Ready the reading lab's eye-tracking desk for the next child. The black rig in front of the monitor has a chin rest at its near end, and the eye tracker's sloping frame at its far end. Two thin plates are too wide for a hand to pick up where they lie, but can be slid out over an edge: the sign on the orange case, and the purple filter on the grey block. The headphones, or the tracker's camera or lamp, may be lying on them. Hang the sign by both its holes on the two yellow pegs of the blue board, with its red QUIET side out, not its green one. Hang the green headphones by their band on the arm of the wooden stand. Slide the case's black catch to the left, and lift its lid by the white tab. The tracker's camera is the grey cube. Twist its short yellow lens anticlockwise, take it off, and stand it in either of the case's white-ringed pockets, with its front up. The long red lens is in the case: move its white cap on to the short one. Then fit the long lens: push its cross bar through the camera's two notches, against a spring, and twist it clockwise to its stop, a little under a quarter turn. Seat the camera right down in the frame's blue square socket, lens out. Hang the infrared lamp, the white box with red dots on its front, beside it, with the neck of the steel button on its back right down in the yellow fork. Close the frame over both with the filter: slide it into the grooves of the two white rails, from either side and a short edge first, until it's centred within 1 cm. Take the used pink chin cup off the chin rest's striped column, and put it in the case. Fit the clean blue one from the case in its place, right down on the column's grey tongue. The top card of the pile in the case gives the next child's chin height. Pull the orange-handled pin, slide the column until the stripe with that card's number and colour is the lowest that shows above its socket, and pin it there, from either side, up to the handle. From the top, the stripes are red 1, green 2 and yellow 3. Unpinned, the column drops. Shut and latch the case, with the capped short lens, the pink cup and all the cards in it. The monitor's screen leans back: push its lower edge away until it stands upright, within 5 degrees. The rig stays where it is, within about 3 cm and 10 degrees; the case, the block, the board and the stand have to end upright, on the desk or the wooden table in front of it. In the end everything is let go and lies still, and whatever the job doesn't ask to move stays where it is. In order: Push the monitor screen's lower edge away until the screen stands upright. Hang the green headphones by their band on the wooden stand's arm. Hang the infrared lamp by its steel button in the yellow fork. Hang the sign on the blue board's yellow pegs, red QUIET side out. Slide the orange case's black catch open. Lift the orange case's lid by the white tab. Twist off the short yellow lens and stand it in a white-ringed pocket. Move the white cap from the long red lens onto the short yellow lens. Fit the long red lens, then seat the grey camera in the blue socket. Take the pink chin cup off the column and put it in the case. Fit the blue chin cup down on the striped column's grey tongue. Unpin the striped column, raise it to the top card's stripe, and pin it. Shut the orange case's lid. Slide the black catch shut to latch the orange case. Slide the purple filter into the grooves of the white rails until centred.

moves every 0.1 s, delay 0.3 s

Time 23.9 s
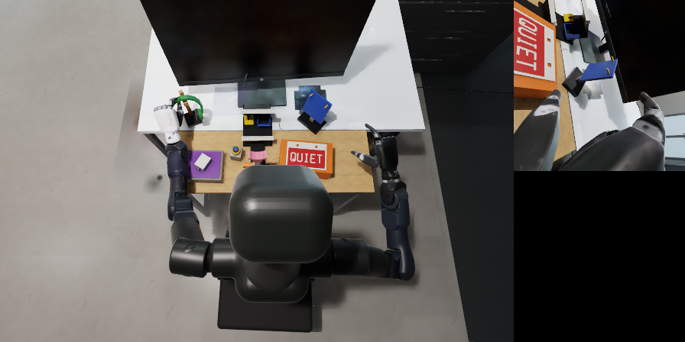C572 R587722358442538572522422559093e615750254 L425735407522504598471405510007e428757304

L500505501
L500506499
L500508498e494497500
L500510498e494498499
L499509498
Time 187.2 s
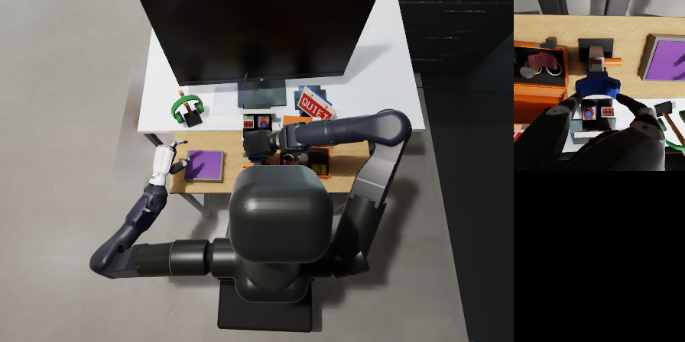C572 R496728343495598519400495501042e578654331 L441733351574535557477432570044e383732257

R501498502495502503500 L521513498494505496500
R500498500494502505500 L526518498492506495500
R501498501493502505500e512514502 L531522496491508494500
R502499501495501503500 L521513498495505495500
R502500501495502503500 L521513499495505495500
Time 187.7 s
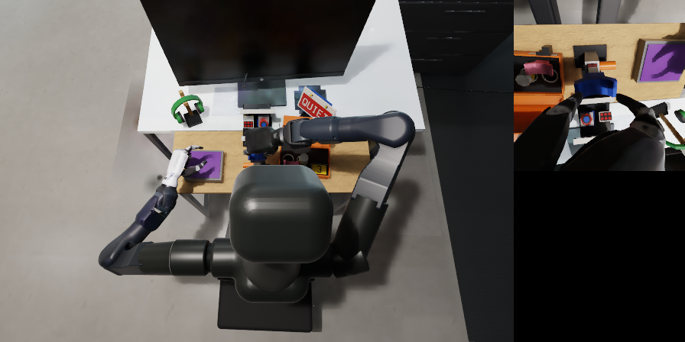C572 R496726343488599510401488503042e582656331 L453741348582536544481444581043e387738260

R502499500494502504500 L527517498493508495500
R502499501493502505500 L534520497491509494500
R502499501495502504500 L522510500495505496500
R502499501495502504500 L523509500495506496500
R501498500493502505500 L529514499492508495500
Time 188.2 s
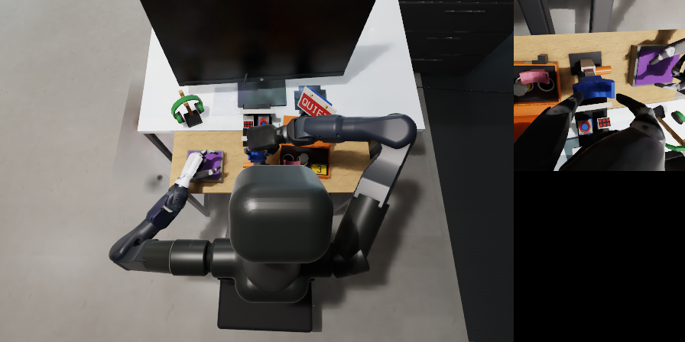C572 R496725343482598501402482506042e585660332 L464750346589534530487457589043e391744264

R502499501493502505500 L530514499493507495500e517517512
R503500501492503506500 L528510499495506495500e517516510
R503499501491504507500e514521501 L526509500494506496500
R504500502490504508500e515524500 L517505500496504497500
R505502501489504508500 L507501502
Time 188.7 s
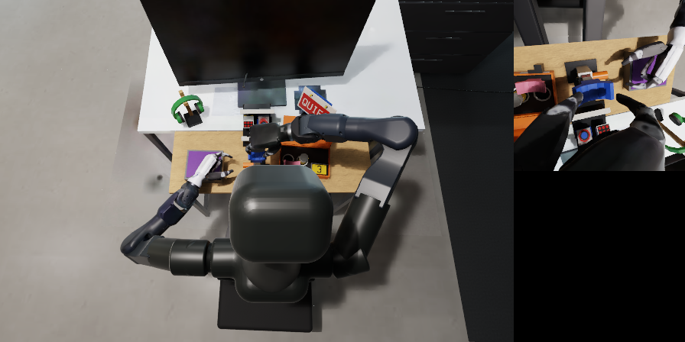C572 R496725343475596492404476511042e588665332 L476756345594531516495467594043e397749268

R505504502488505508500 L502500501
R505503501487505509500 L502500500
R506504502486506510500e517533497 L502500500
R507505502484507511500e519538495 L502500500
R509508501483508511500
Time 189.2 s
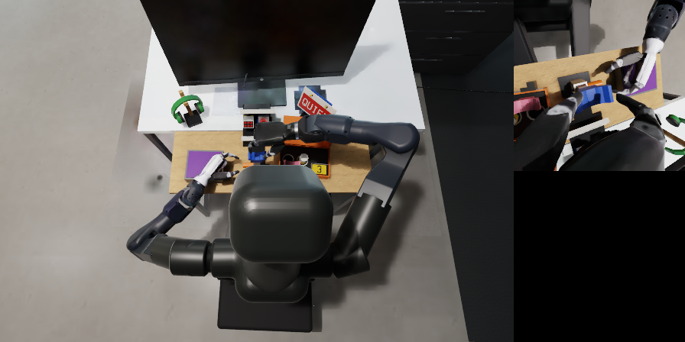C572 R497724343461589478409466522042e594674332 L481758345595529511498471596043e400752271

R510510501483508511500
R509510502483509511500e517539490
R509510502483509511500e517542488
R509513501483510510500
R510515501483510509500
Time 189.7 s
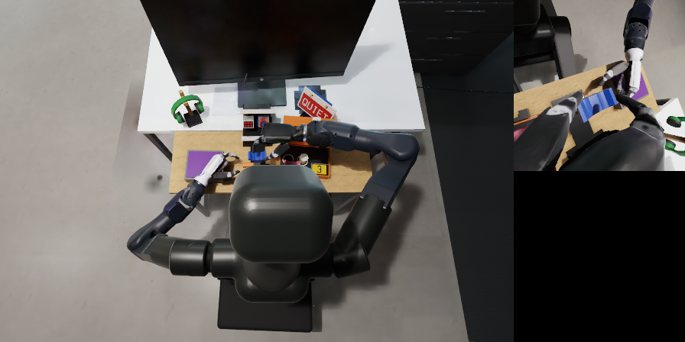C572 R499725344442572463420457541042e600688330 L481758345595528511498471596043e400752271

R509513501484510509500
R508512500484510510500e513543480
R507513499484510510500e513547476
R508517499483512509500
R507519499483512508500
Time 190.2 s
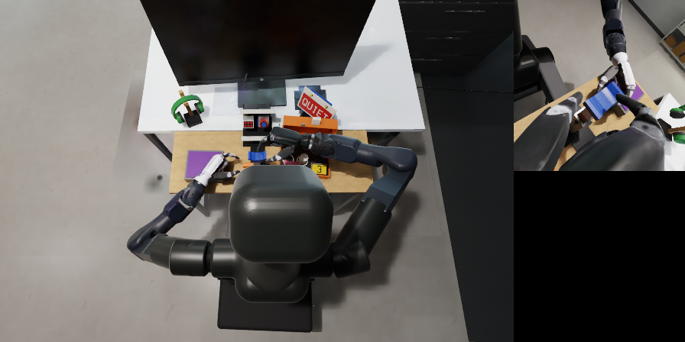C572 R503729346424550458436458564042e606704325 L481758345595528511498471596043e400752271

R506517499484511508500e507538476
R504516500484512508500e505540473
R504518498483513508500
R503519497484513507500
R502518498485512507500
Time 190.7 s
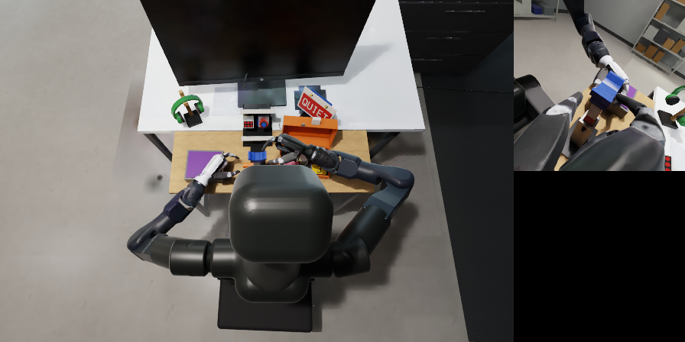C572 R506734348410527465457467584042e610721315 L481758345595528511498471596043e400752271

R500516498486512507500e497533474
R499515498487511505500e495532475
R499511497489509505500
R499509498492507504500
R499508500493507503500
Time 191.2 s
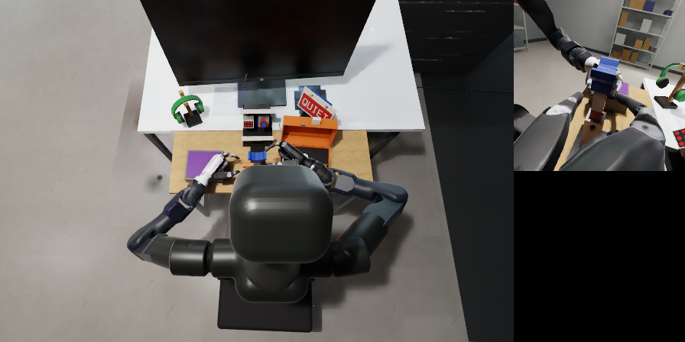C572 R507741349402510482480485597042e610735305 L481758345595528511498471596043e400752271

R499507500493507503500
R498505499494504502500
R498505499495504502500
R499505500495506502500e494513490
R499504499496503501500e496510491
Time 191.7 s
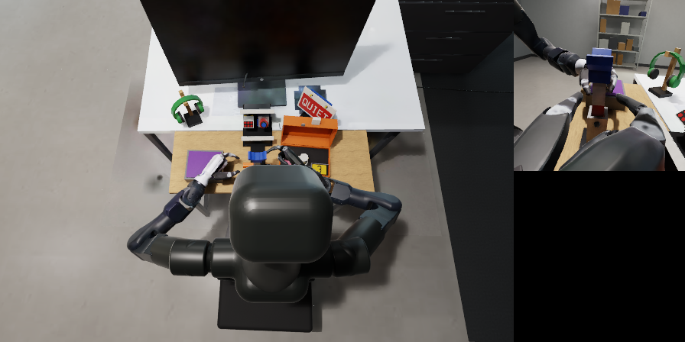C572 R507746349400503493493497600042e608742300 L481758345595528511498471596043e400752271

R499501498
hold
hold
hold
hold
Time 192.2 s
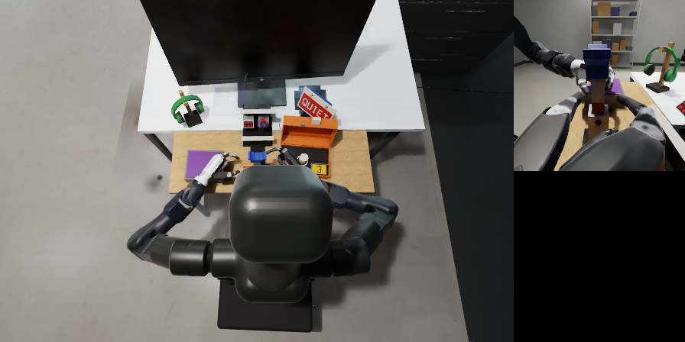C572 R507747350400501499499502600042e606746297 L481758345595528511498471596043e400752271

R493500499500500501500 L507502500
R487501498 L513503501
R485501498501500500500 L515503501
R489500499 L512502501
R491500500 L509502502
R492500500 L507502502
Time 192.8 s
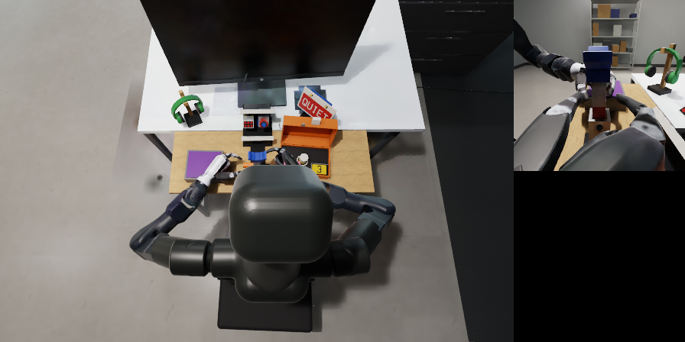C572 R504747349400500499499502600042e604747297 L484758345596528510498472596043e402754272

R492500500 L507502502
R492500501 L507503502
R492500501 L507503502
R494500501 L504502501
R497500501502500500460 L502501501501500501460
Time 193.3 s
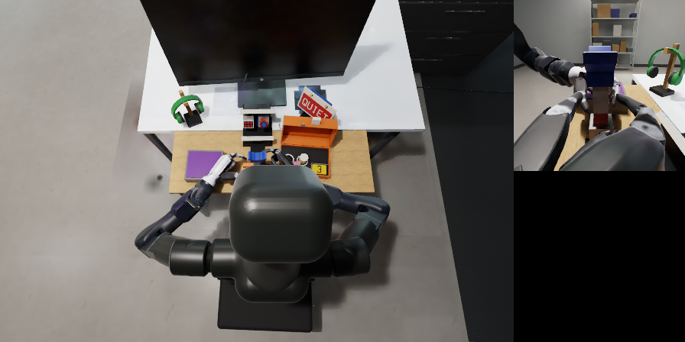C572 R500747349400500499499503600042e601749298 L488759345596527509499472596043e405756273

R500501501502500500460 L500501501501500501460
R500501500501500500485 L499501501500499501485
R500500500501500500485 L499501501500499501485
R500500500501500500485 L499501501500500501485
hold
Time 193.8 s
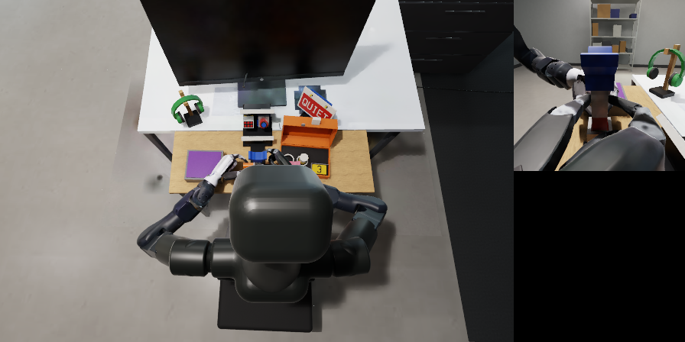C572 R498747349400500499499502600020e599750299 L490759345596527509499472596019e406757274

hold
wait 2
L493501501
L487501501
L483501500
L481500501
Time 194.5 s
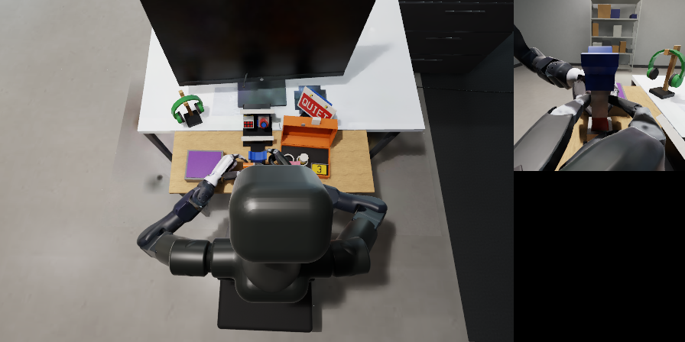C572 R498747349400500499499501600020e599750299 L490759345596528509499472596019e406757274

L484500500
L489501500
L491501500
L490500500
L489500500
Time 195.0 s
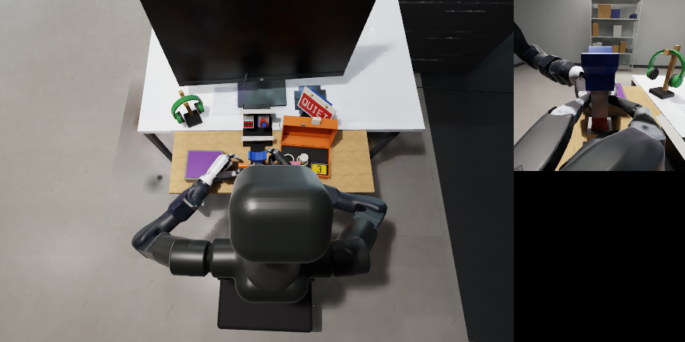C572 R498747349400500499499501600020e599750299 L485759345595528508500471596019e403754273

L488500500
L490500500
L494501500
L496500500
L497500500
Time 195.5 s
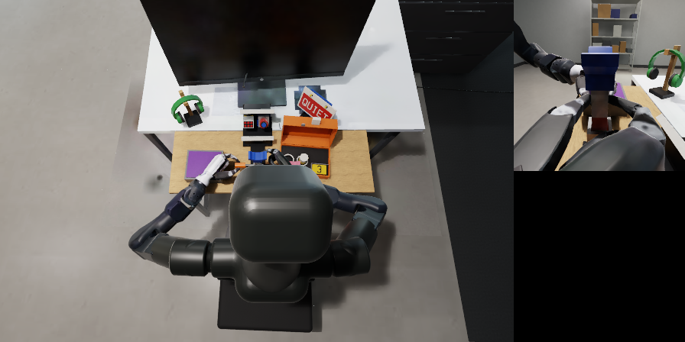C572 R498748349400500499499501600020e599750299 L482759346595528509500471596019e401753272

L497500500
L498500500
hold
hold
hold
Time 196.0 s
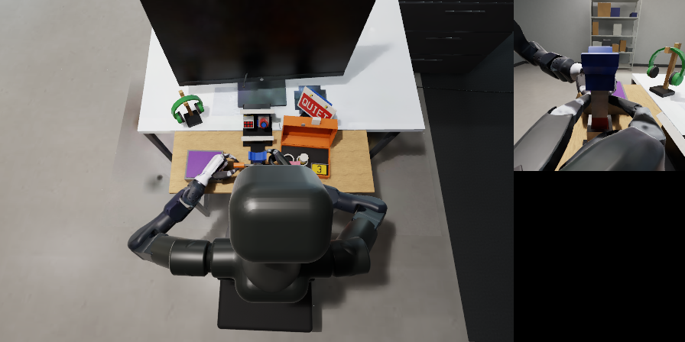C572 R498748349400501499499501600020e599750299 L481760346595528509499471596019e400753272

hold
R500493500
R500488500
R500484499
R499483499
R499483500
R499483500
R500483500
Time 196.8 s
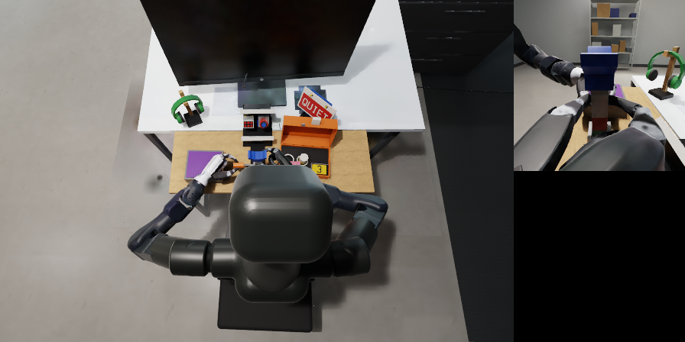C572 R498744349400501499499501600020e600749300 L480760346595528510499472596019e400753271

R500483500
R499489500
R499495500e501493507
Re501494506
R500498501
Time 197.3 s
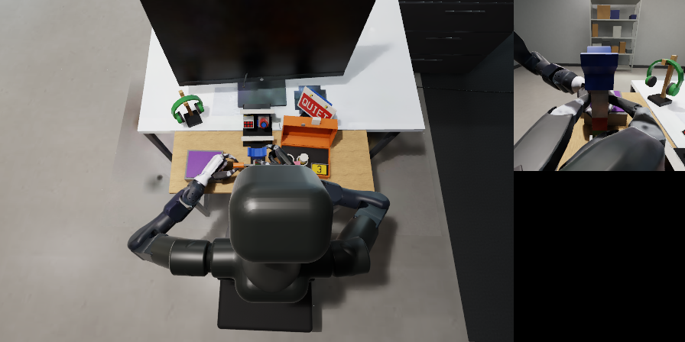C572 R498737349400501499499501600020e600747303 L480760346595528510499472596019e400753271

R500498501
R500498501
hold
L503499500
L505499500
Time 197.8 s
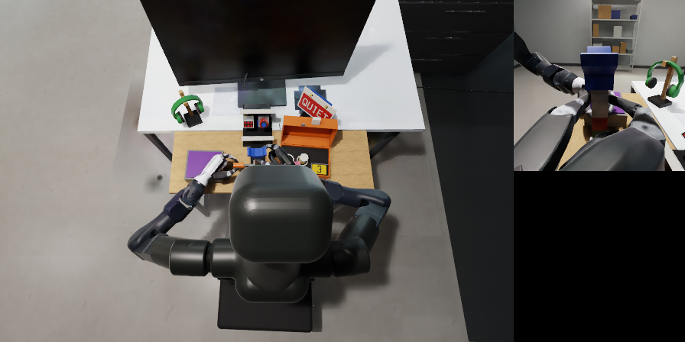C572 R498737349400501499499501600020e601745304 L480760346595528510499472596019e400753271

L508500500
L509501500
L507501500
L505501500
L503501500
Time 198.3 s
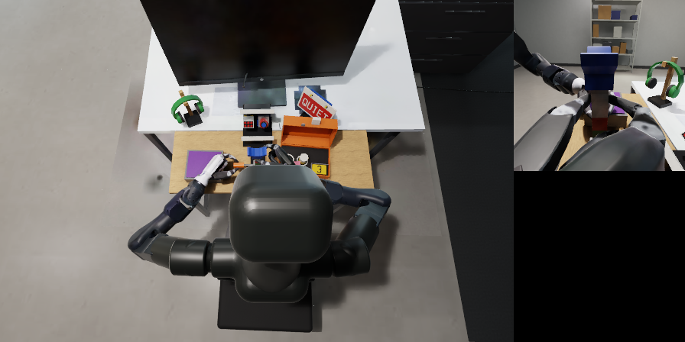C572 R498736349400501499499501600020e601745305 L481760346596528510499472596019e400753271

L503501500
hold
hold
hold
hold
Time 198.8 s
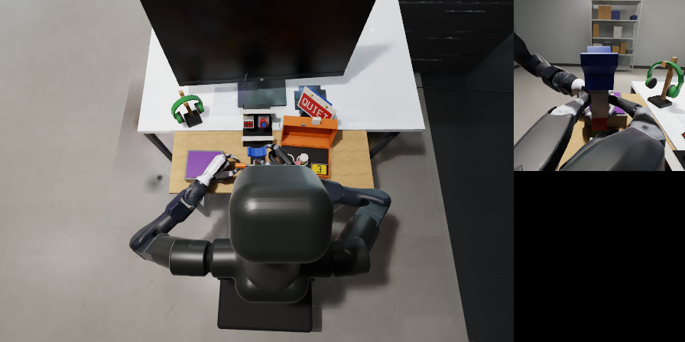C572 R498736349400501499499501600020e601745305 L482760346596528509499472596019e401754272

L505500500
L510500500
L512500500
L511499500
L509500500
L509500500
L509500500
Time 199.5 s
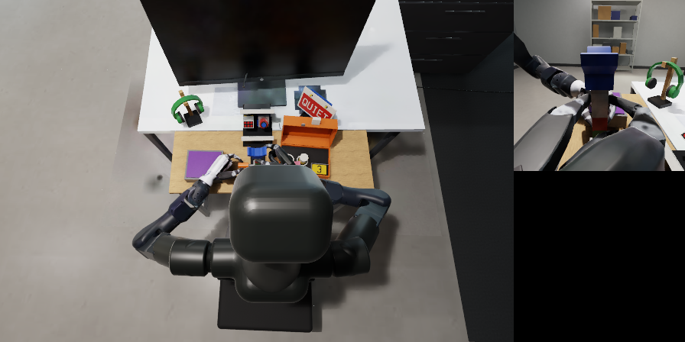C572 R498736349400500499499501600020e601745305 L486760346595529510499472596019e403755273

L509499500
L506499500
L503500500
hold
hold
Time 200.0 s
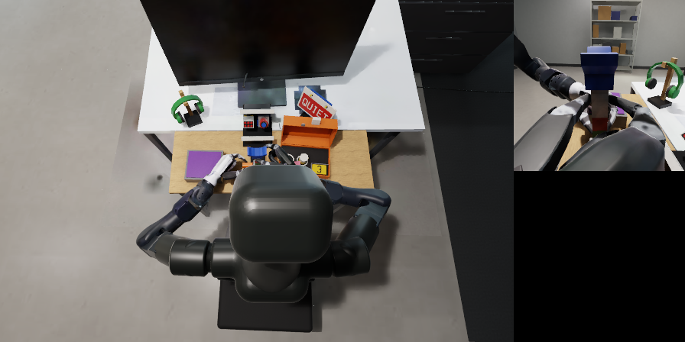C572 R498736349400500499499501600020e601745305 L490760346595528509499472596019e406757274

hold
R500500501500500499521 L501500500500500500522
R500500500500500500521 L501500500500500500522
R500500500500500500512 L500500500500500500513
R500500500500500500505
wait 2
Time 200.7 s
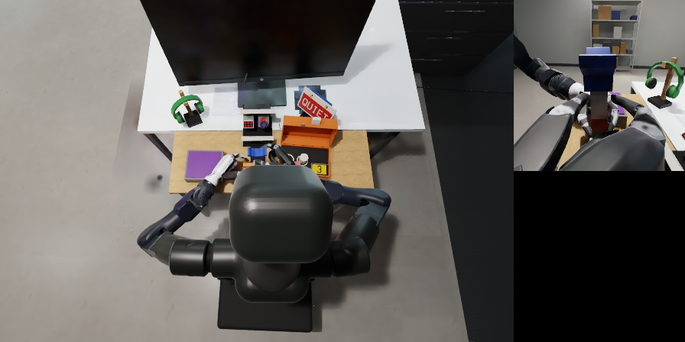C572 R498736349400500499499501600030e601745305 L490760346595528509499472596031e406757274

hold
R510500500 L489497499
R520500501 L478494498
R529500504499501497496 L467489498503497501500
R533502507498501494500 L463488498505495502500
R527500507499500495500 L471490497505496501500
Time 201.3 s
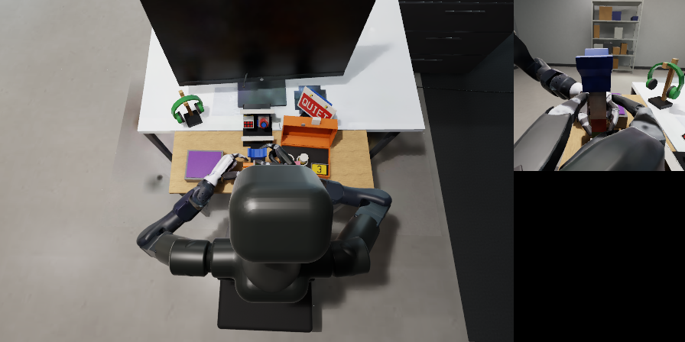C572 R499735349400500498498500600031e602744304 L489759346596528509499471596031e405756274

R527497511499500493500 L472488499506495502500
R529494514499499490500 L470483500508493502500
R531491518500499487500 L466480500510493503500
R521493514501500492500 L479489499506496502500
R521490515501500492500 L479489500505495503500
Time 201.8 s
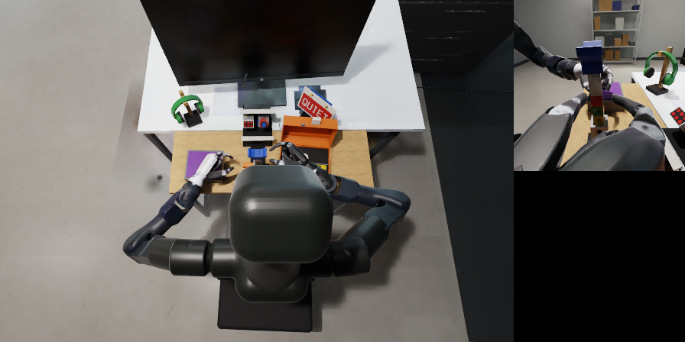C572 R512736351400508496497506600031e613734302 L474753346594528520492462592031e397750268

R524490516498500490500e515457507 L475483502508493504500
R531487521499501487500e517448507 L468478503510492505500
R522487517502500491500 L480487501505496503500
R521487518502500491500 L480487501505495503500
R524490519500500489500 L475482503507493504500e494492490
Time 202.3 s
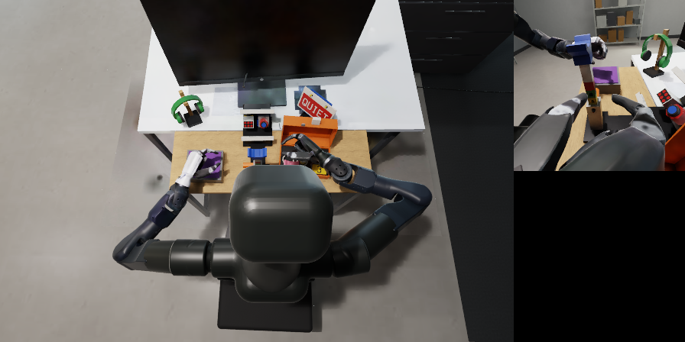C572 R522734357403523494496510599031e621718304 L462745348589529534484449585031e392745263

R529487524500501487500 L469478504509492505500
R520487518501502492500e504466503 L481487502505495503500
R520488519502502493500e502467503 L481488502505495504500
R524490522502501490500 L475483504507493506500
R530489527502502488500 L469478505508492507500
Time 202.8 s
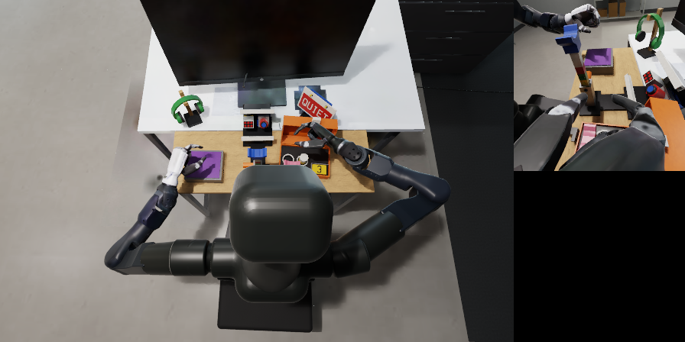C572 R533730365409540492497512599031e625703305 L451737350583529547478439576031e388740259

R530493528502502488500 L470480504507492507500
R530499528503502487500 L471482504507492507500
R528504525502503488500e496479506 L473484504506492506500
R517501515501502494500e496481504 L483491503503495504500
R512501512502501495500 L488495501501496503500
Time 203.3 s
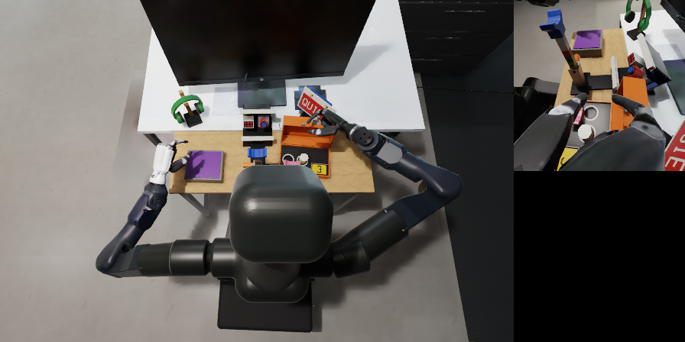C572 R545728375417555494500511599031e626691306 L439729352575529560476428565032e385735257

R512504513503501495500 L488495501501497503500
R513507513502501495500 L489494501502497503500
R510509509501501496500 L490495501502497502500
R506507506501500497500e496493505 L493497501
R504506505501500498500e496492505 L495499501
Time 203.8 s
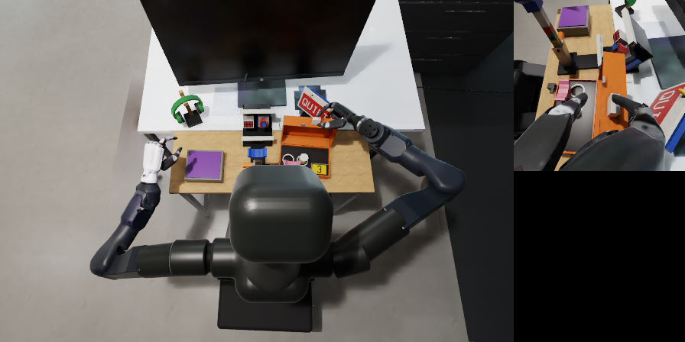C572 R554731382424565498505509599031e624686307 L432724353568530567476423559032e383732255

R504502506501500498500 L497500500
R503501506501500498500
R502502505
R503505503501500498500
R503506503
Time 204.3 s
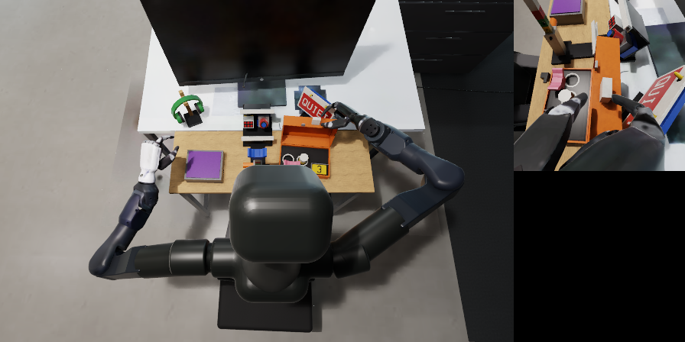C572 R558735385428569500507508599031e623685309 L430724354566529569475422557032e383731255

R501504502
R500502501e498496502
Re498495502
hold
R499496503
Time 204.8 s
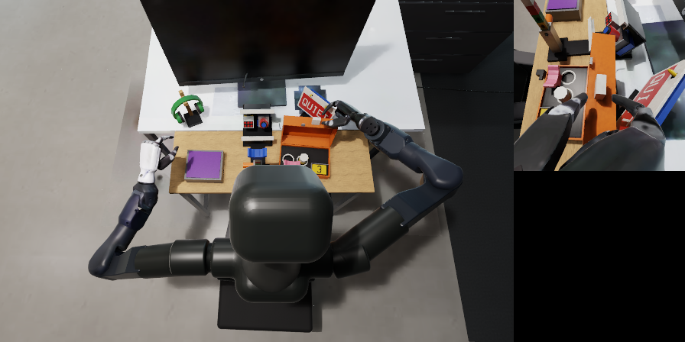C572 R559736386429570500507506600031e623685310 L430724354566530569475422557032e383731255

R499497502
hold
hold
hold
hold
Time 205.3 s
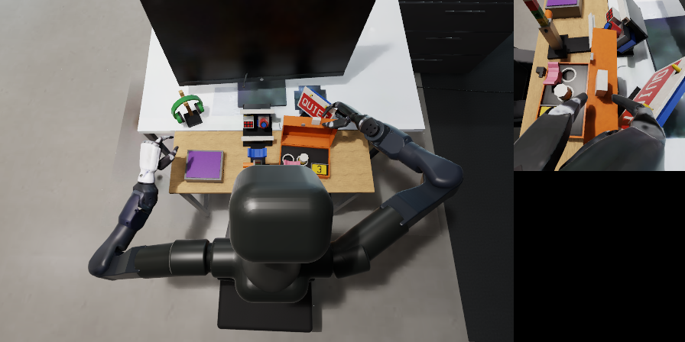C572 R560737386430571500507507600031e622684310 L430724354566530569475422557032e383731255

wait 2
R492507501
R485514501
R484516498
R487516494
R494510491501499498500
R498505487504498497500
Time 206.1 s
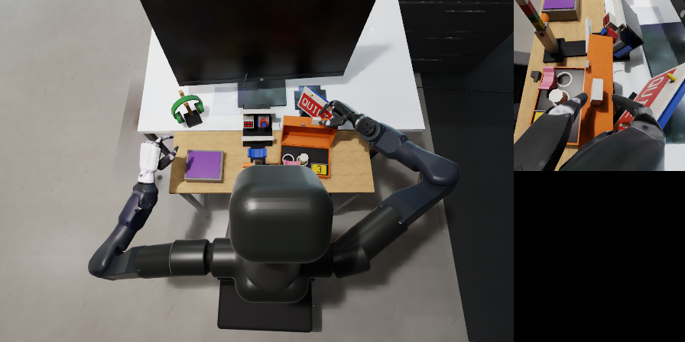C572 R556737388429570502507504600031e621685312 L430724354566530569475422557032e383731255

R501501482509497496500e508494490
R504500478513495496500e511494486
R504501473515493495500
R504503471516494494500
R503506469515494494500
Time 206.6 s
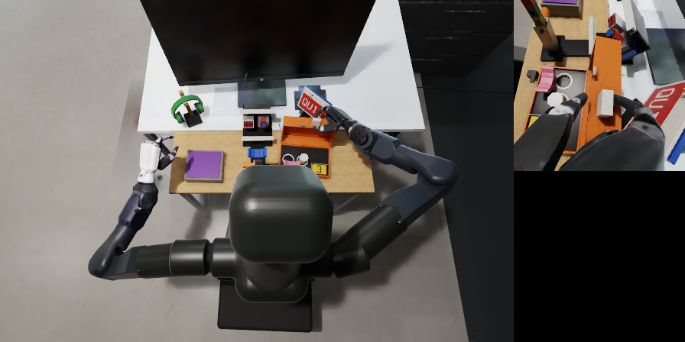C572 R551739383431572507503494600031e622686311 L430724354566530569475422557032e383731255

R503508469514493494500
R503510470514493494500
R503513470515494494500
R503516470515495493500
R503518470513495492500
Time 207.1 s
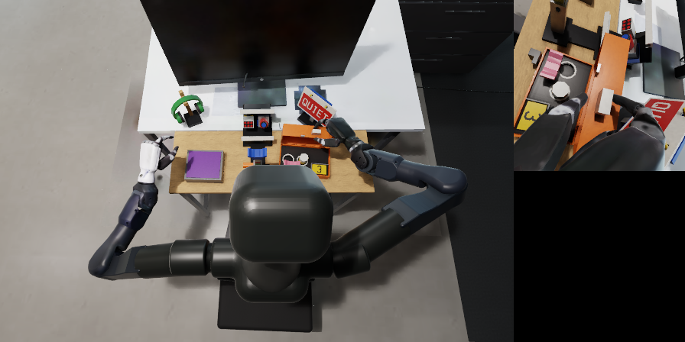C572 R551738370437574522488463592031e626687304 L430724354566530569475422557032e383731255

R504520471513495492500
R504522472513495492500
R504525473513495491500
R503527474513495491500
R502529475513496491500e505530485
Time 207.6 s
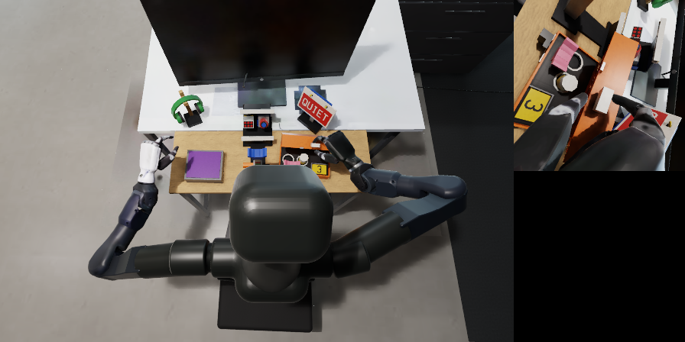C572 R550741358442572539473438573031e629692300 L430724354566530569475422557032e383731255

R502530476513496490500e506535480
R504534477512497491500
R504536478511497491500
R506538480511499490500
R506539481511500490500e500542463
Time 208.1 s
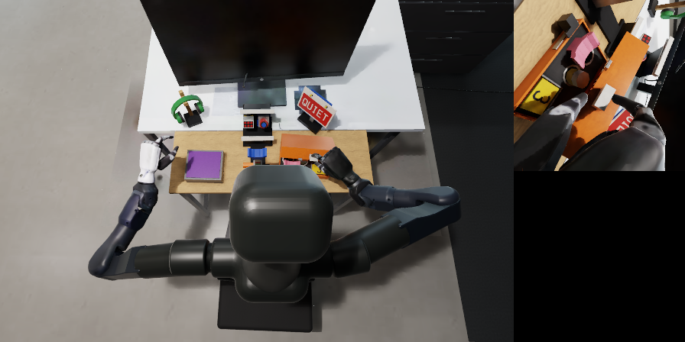C572 R550749347448565556455424547031e631703294 L430724354566530569475422557032e383731255

R506530486504501494500
R506528489502501495500
R504523492507499493500
R504520494508500493500e496520482
R503518495506501495500e496520482
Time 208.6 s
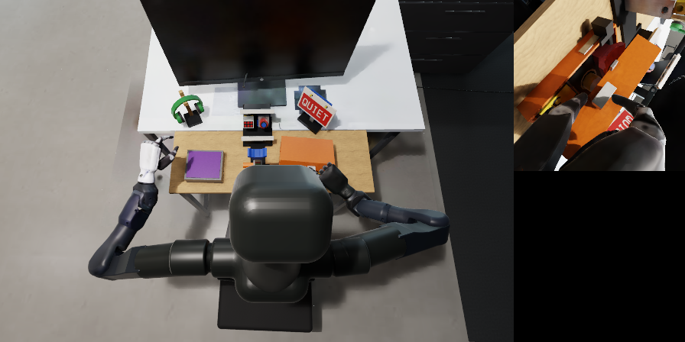C572 R550761340454559567442423528031e631720281 L430724354566530569475422557032e383731255

R503517495504501496500
R503516496503500496500
R502511497503500497500
R502509499504501497500e495515484
R502510498504501497500e494518480
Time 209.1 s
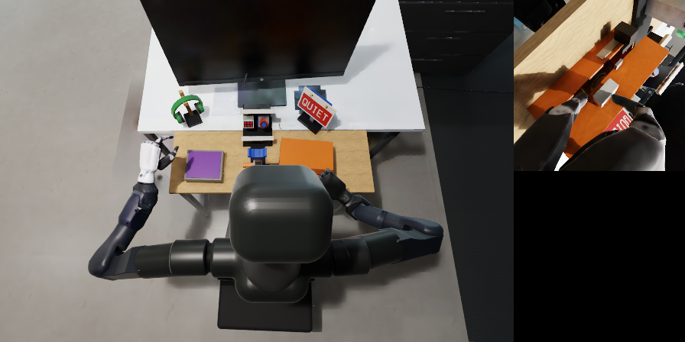C572 R551768338458554573435426517031e629728275 L430724354566530569475422557032e383731255

R502512497503501499500
R501510496
R502507498
R501503498
R502503499
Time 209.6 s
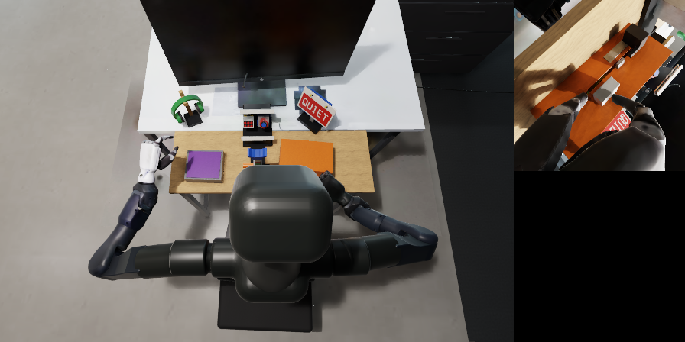C572 R551772338459550577433427511031e627733271 L430724354566530569475422557032e383731255

R502502499
R501502499
R501502499
R501502499
R501502499
hold
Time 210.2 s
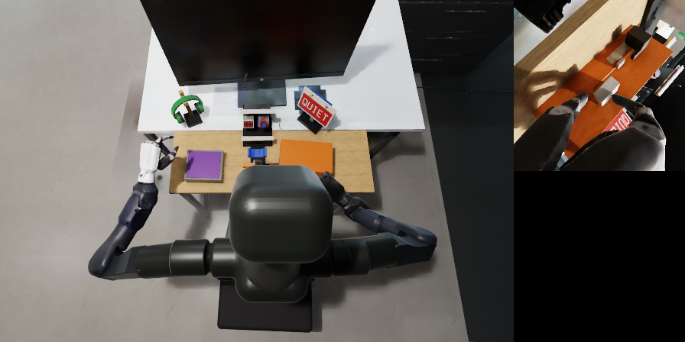C572 R551772338459549577432427511031e627733270 L430724354566530569475422557032e383731255

R502494497498500499500
R504487494496500500500
R508480485496500500500e511484480
R512477478497500500500e513480471
R502484477493500499500
R489492482488500497500
R475498492491502497500
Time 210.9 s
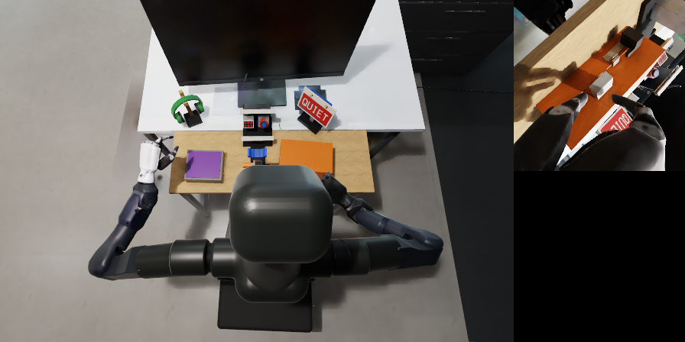C572 R552767334460553575432428514031e629730267 L430724354566530569475422557032e383731255

R466502500496504497500e482535491
R459504503498505499500e472549488
R470500501498504503500
R472502500499503503500
R475505504500505500500e472536489
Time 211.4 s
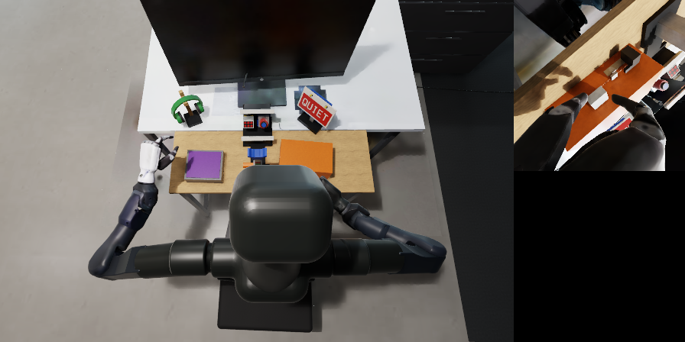C572 R546769330470566569427438528031e629732262 L430724354566530569475422557032e383731255

R473503504500505501500e467539486
R476502502500505503500
R481501502500503502500
R485500503500502502500
R488499503501502501500e481517491
